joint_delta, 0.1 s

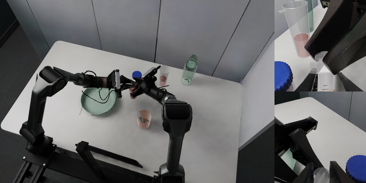R joints 16 117 -57 -61 -51 36, 412 -29 153, 45 84 -31, 87 -49 -7, 17. L joints -21 125 -61 57 -54 -28, 409 -13 122, 39 -87 -30, -91 -42 0, 16. Camera -209 -231 1119, 50 15 -85, 29 -96 0

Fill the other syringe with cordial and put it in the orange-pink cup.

R501501501500501498483 L502504505491481506484
